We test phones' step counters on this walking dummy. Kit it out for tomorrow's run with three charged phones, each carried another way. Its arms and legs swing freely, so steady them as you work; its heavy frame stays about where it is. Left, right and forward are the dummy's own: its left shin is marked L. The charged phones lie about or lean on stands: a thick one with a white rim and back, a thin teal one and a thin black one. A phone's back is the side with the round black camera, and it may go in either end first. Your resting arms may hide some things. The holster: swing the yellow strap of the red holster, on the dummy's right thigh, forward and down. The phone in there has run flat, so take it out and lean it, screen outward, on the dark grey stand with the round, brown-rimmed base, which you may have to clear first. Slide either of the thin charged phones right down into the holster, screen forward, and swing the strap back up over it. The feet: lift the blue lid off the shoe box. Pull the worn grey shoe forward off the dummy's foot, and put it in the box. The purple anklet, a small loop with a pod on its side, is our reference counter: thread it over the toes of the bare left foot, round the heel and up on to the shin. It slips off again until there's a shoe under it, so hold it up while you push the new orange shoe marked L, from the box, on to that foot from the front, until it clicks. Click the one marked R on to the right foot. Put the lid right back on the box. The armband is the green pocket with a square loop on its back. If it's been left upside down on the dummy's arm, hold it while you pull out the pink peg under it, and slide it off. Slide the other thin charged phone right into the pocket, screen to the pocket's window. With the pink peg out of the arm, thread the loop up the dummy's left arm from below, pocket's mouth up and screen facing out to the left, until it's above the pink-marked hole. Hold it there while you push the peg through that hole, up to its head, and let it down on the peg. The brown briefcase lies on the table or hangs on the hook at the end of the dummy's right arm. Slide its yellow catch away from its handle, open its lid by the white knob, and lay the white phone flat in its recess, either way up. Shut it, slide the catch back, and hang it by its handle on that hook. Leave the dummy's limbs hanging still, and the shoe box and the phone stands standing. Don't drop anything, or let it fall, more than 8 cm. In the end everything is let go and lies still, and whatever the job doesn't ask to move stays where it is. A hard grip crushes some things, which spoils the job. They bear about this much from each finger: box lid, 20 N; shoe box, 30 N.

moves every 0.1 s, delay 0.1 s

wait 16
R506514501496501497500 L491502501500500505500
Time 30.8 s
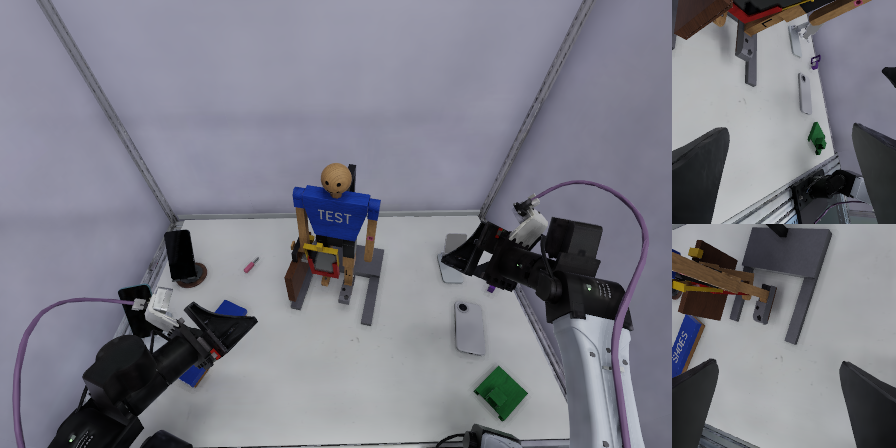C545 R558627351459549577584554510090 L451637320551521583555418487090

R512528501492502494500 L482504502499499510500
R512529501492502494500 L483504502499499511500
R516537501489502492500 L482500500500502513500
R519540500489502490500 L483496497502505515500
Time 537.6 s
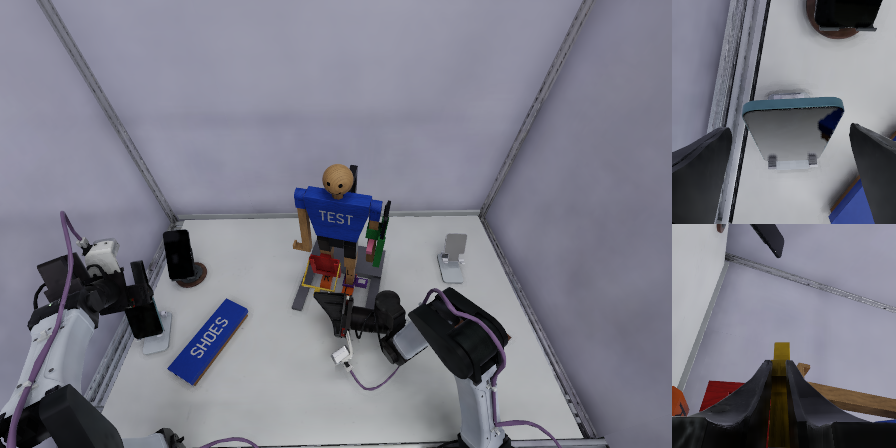C545 R479672356401504515491406467012 L369663352481566573597501525086

L499508506
L500506504
L500504502499497500500
L501503501
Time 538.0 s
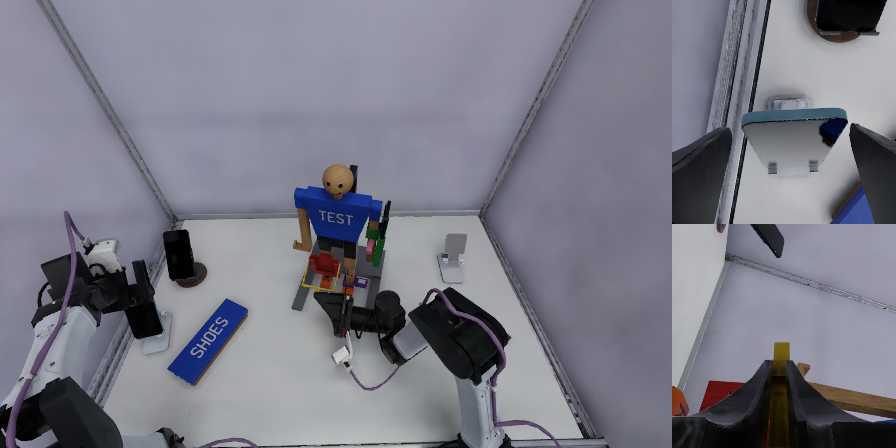C545 R479672356401504515491406467012 L369664353481566573597501525086

L501504501499497500500
L501504500
L501504500
L499502499
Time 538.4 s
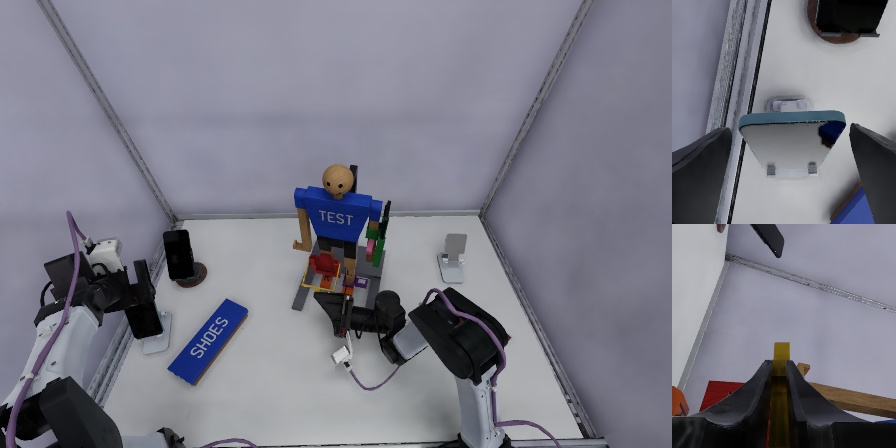C545 R479672356401504515491406467012 L369665354480566572597501526086

hold
hold
hold
L500501500499501500460
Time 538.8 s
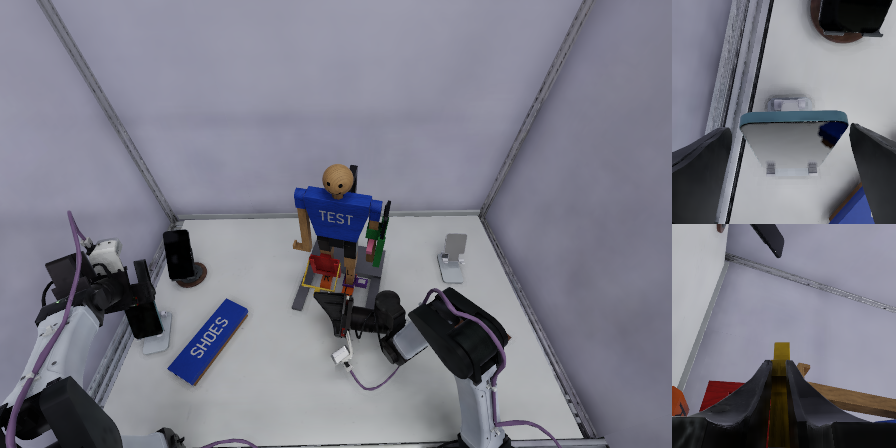C545 R479672356401504515491406467012 L369665353478566572596501528086

L500500500500501500460
L500500500500501500460
L500500500500500500460
L500500500500501500460
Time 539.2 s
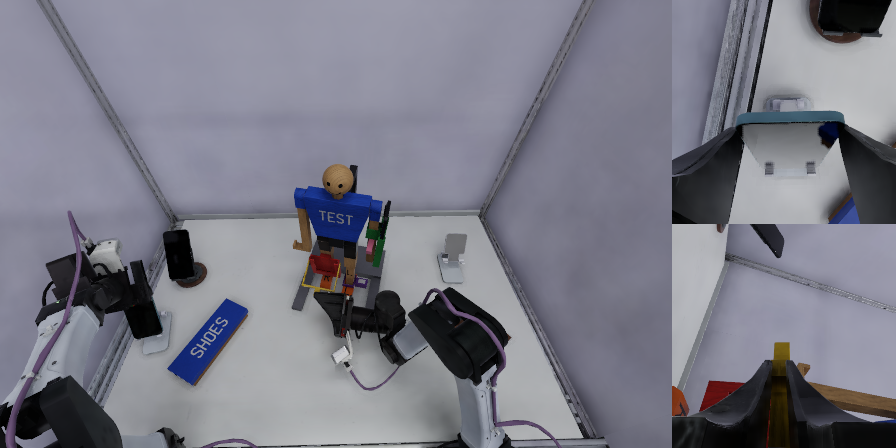C545 R479672356401504515491406467012 L369665354479567572596501528070

L500500500500501500460
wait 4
L500489505
L499479510
L499467507
L500457503
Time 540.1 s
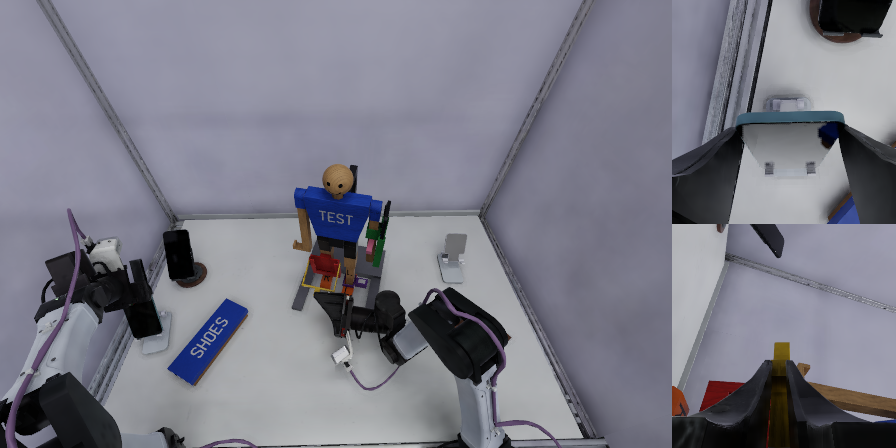C545 R479672356401504515491406467012 L369665354480568570596500528070

L513448493504501502490
L525446485506502502490
L539454485509504501490
L546457490511504501490
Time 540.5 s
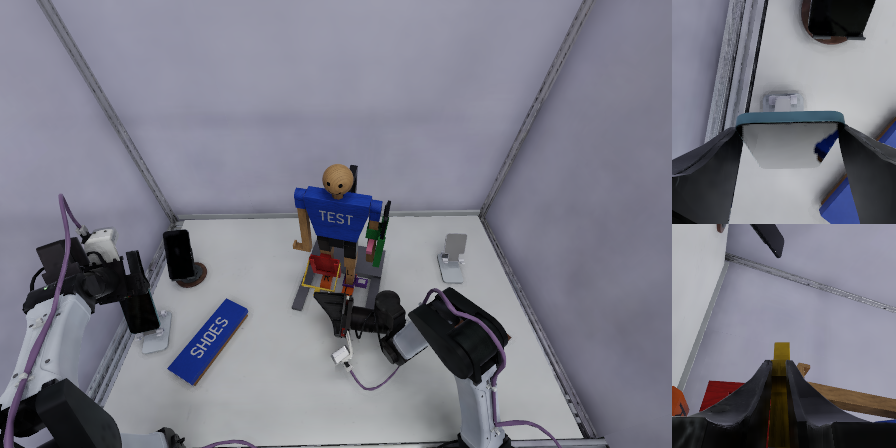C545 R479672356401504515491406467012 L372656353482568571597500525070

L547466496513504501490
L533482497509501499490
L530487499508500499490
L529481502511499500490
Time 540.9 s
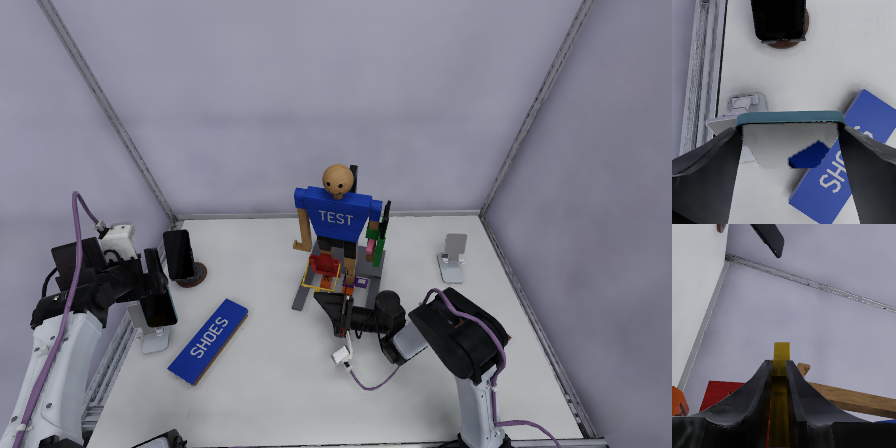C545 R479672356401504515491406467012 L387650352488563577599499516070

L536475503514500501490
L529473504514500501490
L526470505516499500490
L526471507516498500490
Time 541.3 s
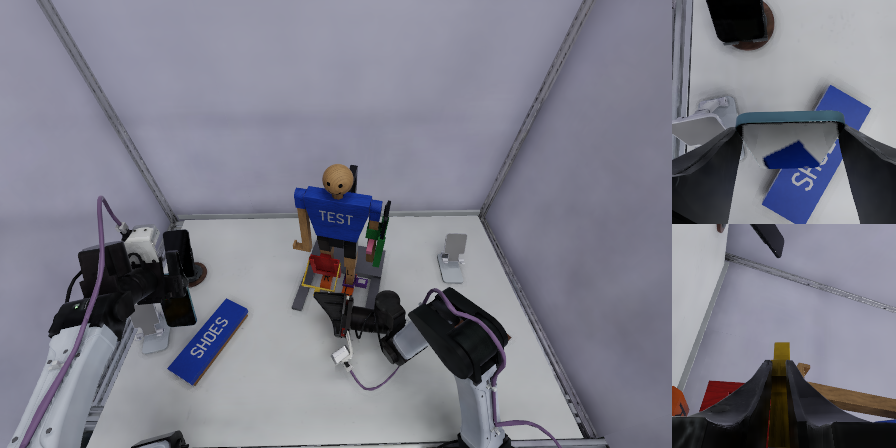C545 R479672356401504515491406467012 L399649352493560580599498510070

L534473506516499499490
L528473506515499499490
L526470506516498499490
L525469507517497499490
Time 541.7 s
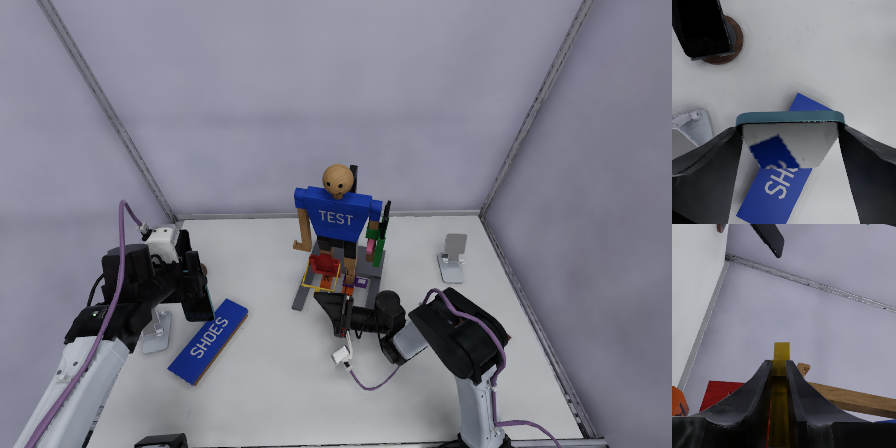C545 R479672356401504515491406467012 L411647353498555584600497505070

L532469506518498499490
L526470506516498498490
L524468506517497497490
L524467507518496496490
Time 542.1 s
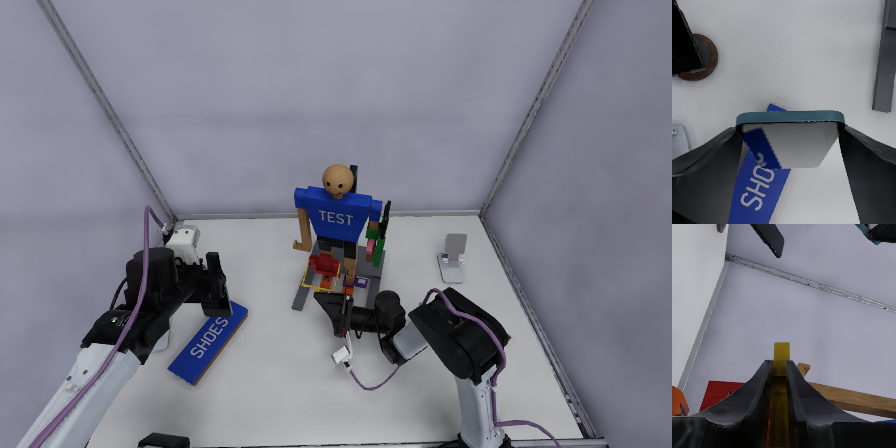C545 R479672356401504515491406467012 L422645354502549587600498499070

L532466507519497496490
L526468505517498496490
L523465507517497495490
L524465508518496495490
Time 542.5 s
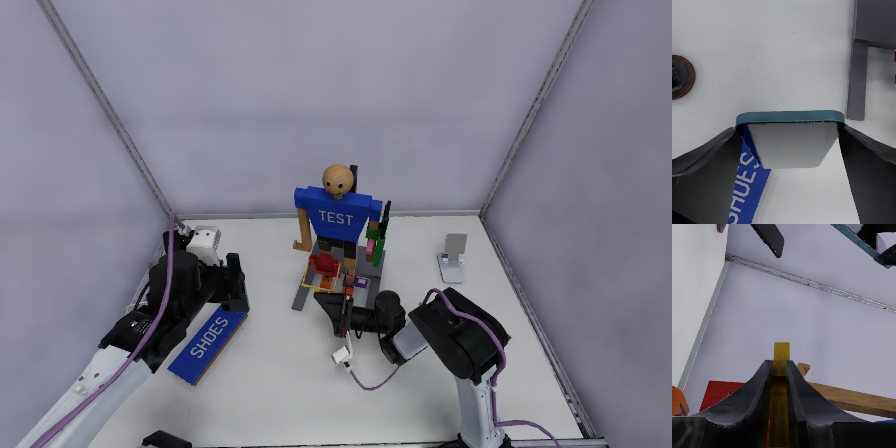C545 R479672356401504515491406467012 L434643354506542590600499493070

L532466508518497495490
L527470507516498495490
L525472508515497494490
L524470508516496493490
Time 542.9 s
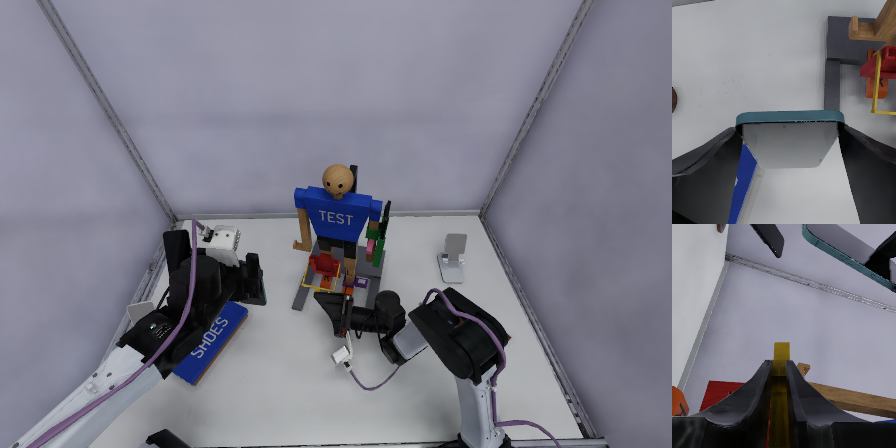C545 R479672356401504515491406467012 L445640355511534593599500488070

L533468508517497493490
L527470506515498493490
L526469507515498493490
L526466507516497492490
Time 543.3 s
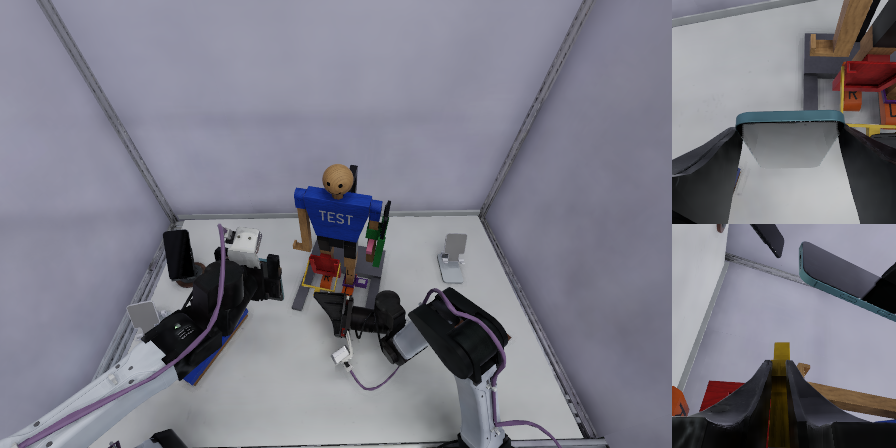C545 R479672356401504515491406467012 L456638356515528595599501484070

L533464507517498492490
L527466505515499493490
L526462505516499492490
L526456506518498491490
